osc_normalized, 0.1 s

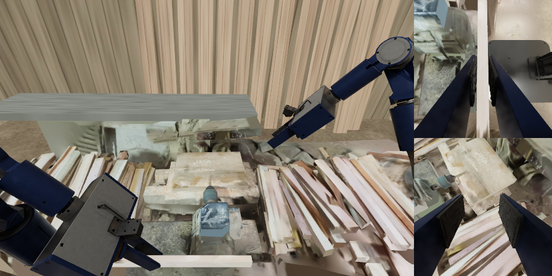R 598 -204 188, 29 49 -82, 87 -50 1, 42. L 306 103 97, 0 -58 -81, -100 0 0, 12. Base. Camera 108 0 494, 85 0 -53, 0 -100 1

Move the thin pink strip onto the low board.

[0.000, 0.000, 0.000, 0.000, 0.000, 0.000, 0.04, 0.019, -0.015, -0.108, -0.014, 0.019, 0.004, 1.00, 0.000, 0.000, 0.000]
